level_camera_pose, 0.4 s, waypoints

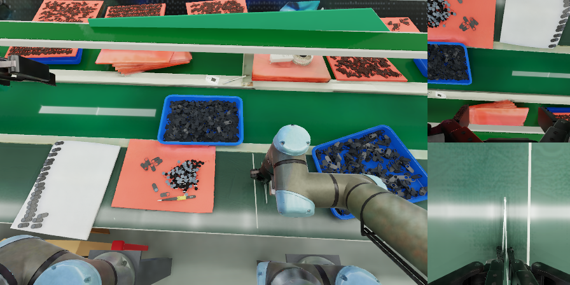R 176 735 226, 0 100 0, -100 0 4, 7. L -371 322 309, 0 87 50, -100 0 -1, 87. Camera 755, -1 89 46, 100 1 0
R544684306500600500400500504007 L407580327500587550400500499087

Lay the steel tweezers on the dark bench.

R544684306500600500400500504048
